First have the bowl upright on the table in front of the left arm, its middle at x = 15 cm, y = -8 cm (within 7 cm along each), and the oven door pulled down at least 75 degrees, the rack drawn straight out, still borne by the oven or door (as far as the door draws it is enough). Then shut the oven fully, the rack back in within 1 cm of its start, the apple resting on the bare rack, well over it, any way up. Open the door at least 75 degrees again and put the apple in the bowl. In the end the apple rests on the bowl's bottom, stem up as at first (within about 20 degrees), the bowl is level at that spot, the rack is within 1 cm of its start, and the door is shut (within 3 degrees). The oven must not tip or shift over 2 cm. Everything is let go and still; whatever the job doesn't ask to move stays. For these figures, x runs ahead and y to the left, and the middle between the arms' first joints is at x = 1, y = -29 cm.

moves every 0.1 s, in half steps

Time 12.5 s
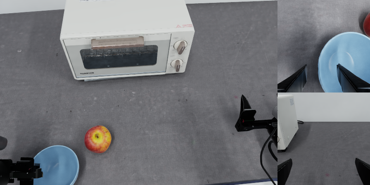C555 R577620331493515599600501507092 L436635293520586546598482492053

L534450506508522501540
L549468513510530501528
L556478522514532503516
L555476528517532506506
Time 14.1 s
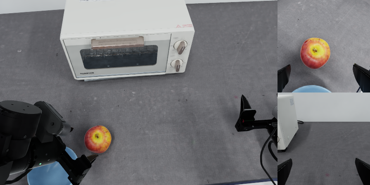C555 R577620331493515599600501507092 L468627303547576545570499428091

hold
hold
L499516514
L499532526
R485498505499500508460 L507548533
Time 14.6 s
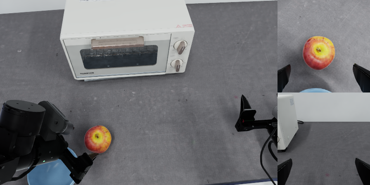C555 R576620331493515599600501507085 L468631306545577545570500429091

R471496509498502516460 L518550536
R454488515497504528463 L526550537
R446480518498508536483 L532548536
R439470522502510542494 L529538531
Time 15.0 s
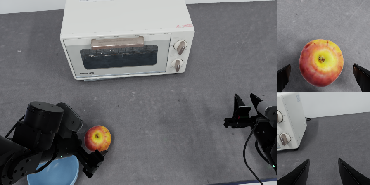C555 R566623333490520597599514507042 L472642312546577544569500428091

R439458526505512547500 L521528526
R439456528503512551500 L510512517502498496460
R437460526503510551500 L503502506502498498460
R435464525501508550500 L502498502500498498460
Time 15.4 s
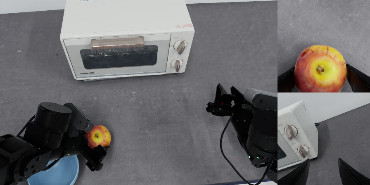C555 R554619337490519598592540502042 L474645314547576545569500428068

R435468523499508548500 L500498502500498500460
R433470523499508548500 L500498502500498500460
R435474523499508546500 L500498502500498500460
R435476523497508546500 L500474502
